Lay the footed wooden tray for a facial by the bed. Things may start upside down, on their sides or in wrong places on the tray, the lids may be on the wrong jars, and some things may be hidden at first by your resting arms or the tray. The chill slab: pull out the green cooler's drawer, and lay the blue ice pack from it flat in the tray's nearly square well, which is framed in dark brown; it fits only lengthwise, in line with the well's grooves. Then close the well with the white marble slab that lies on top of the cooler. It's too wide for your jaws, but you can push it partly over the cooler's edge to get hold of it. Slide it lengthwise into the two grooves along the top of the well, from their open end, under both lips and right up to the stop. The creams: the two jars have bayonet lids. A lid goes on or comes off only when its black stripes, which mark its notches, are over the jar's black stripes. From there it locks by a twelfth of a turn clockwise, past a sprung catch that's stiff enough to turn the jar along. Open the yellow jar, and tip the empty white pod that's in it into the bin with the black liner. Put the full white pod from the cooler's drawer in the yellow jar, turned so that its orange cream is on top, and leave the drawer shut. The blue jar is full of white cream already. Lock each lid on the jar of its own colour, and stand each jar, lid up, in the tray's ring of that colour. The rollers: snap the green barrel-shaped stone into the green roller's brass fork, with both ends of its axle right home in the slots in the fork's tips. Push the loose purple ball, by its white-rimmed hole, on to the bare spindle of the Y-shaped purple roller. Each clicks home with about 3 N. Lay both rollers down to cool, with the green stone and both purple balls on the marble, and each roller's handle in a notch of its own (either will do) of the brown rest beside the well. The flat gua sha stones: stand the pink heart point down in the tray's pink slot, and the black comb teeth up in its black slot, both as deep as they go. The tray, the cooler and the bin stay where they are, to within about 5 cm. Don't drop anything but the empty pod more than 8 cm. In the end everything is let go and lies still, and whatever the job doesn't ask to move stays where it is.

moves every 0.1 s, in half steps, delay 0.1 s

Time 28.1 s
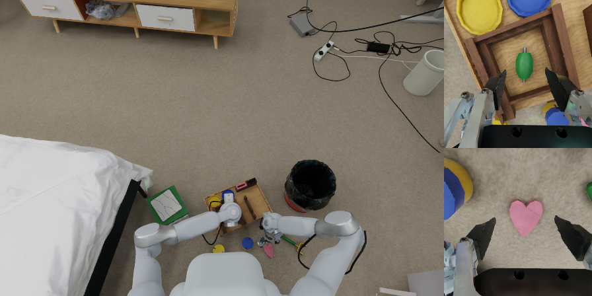C560 R560881315503599483597501523081e608737302 L506856353499596526600500506055e425767298

R510520496 L497520506
R503518494 L500516506
R502518493e481498518 L501514504
R502518493e478496520 L500514503
R509516498 L501516501
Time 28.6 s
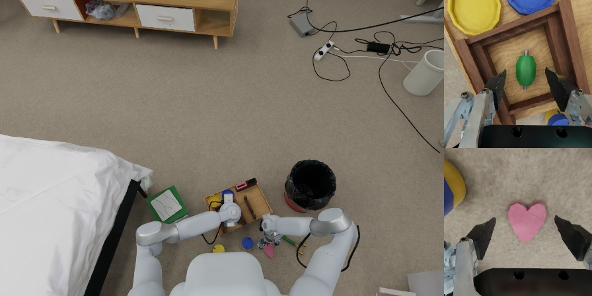C560 R560887314504598483597500524081e603738306 L505862354499596526600500506055e427766300

R507516499 L503516500
R504514496 L500514500
R502508493e488496511 L499508499e501494507
R502504496e491494511 L502504496e501492507
hold
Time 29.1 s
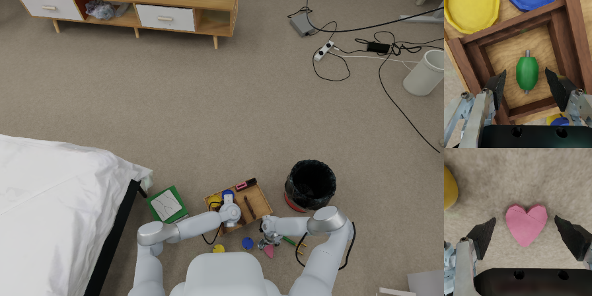C560 R561890313504598483597500524081e601738308 L505865354498597526600500506055e428766300

hold
hold
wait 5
R500500500500500500460 L501500501500500500460
R500500500500500500460 L500500500500500500460
R500498500500500500460 L499500501500500500460
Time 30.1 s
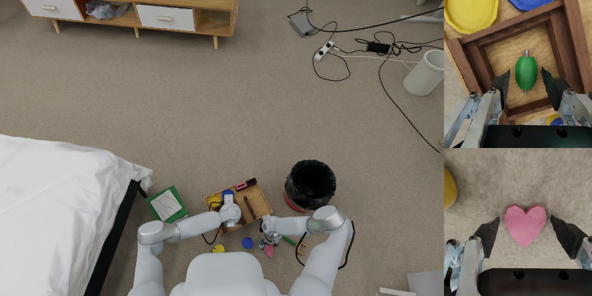C560 R561890314505598483597500524063e600738308 L505865355498596526600500506037e428765300

R499500499501500501460 L499500501500500500471
R499500499500500500460 L499500501500500500471
R500500497500500500460 L499500501500500500471
R500470500 L499480501
R500440500 L497460500
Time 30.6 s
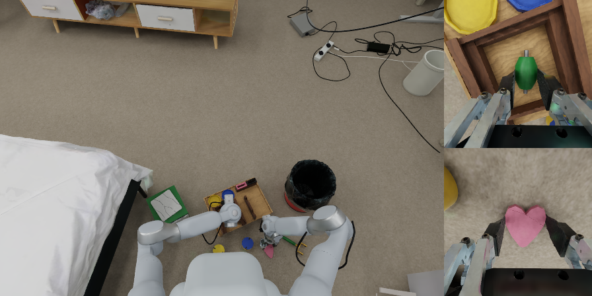C560 R561889313504599483597500524055e601736308 L505864354498597526600500506030e427765301

R492406515506500503490 L497442500
R486388523513498505490 L496436498
R475386541522498510490 L487432495
R466392552528498513490e547426474 L482430492
R468412551526498511490e535444476 L472452487
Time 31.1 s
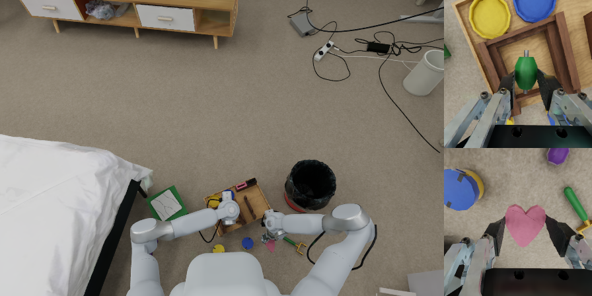C560 R560868319502600492597500525055e611722305 L503852354498597526600501506030e422762302

R472430544524496508490 L465474483e456472502
R477440540522498507490 L459490478e455470501
R482458530517498506490 L472492487
R480458534518498508490 L474500486500500500490
R477454543522498510490 L466508480
